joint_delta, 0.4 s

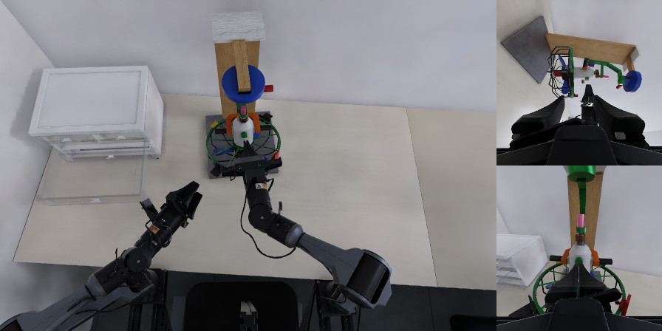R joints 52 93 -65 80 -45 -66, 365 8 312, 96 23 -17, 24 -97 0, 0. L joints -49 42 -21 -63 -16 -38, 230 139 291, 84 -52 -16, 22 5 98, 50. Camera -6 -3 1088, 37 0 -93, 6 -100 2

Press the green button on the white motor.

R475533472480520516500 L504507503483519509499
